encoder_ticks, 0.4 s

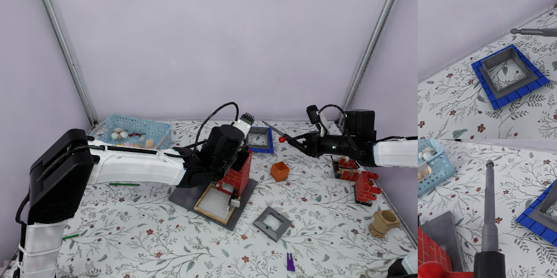R joints 6 93 50 13 -42 0, 408 -241 177, 57 74 -37, 66 -67 -34, 18. L joints -61 118 86 8 -35 3, 366 -56 208, 87 -37 -31, -46 -84 -28, 36. Camera -184 17 678, 77 1 -64, 1 -100 -1
2116,3103,2615,2192,1566,2052,18,1356,3391,3029,2142,1647,2079,36

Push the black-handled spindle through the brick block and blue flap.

2105,3148,2680,2091,1356,1949,5,1356,3391,3029,2142,1647,2079,23
